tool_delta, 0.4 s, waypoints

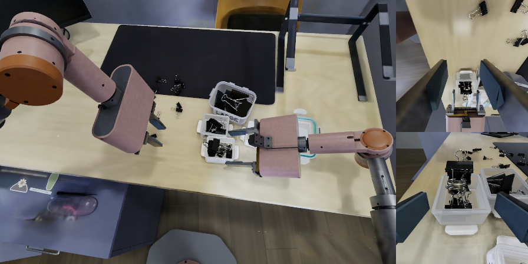R 56 525 181, -89 44 12, 13 -1 99, 77. L -124 450 192, 26 96 -4, 13 0 99, 37. Camera 569, -6 91 40, 100 6 0

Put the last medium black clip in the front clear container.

R501500488500500500501 L500500500500500500499
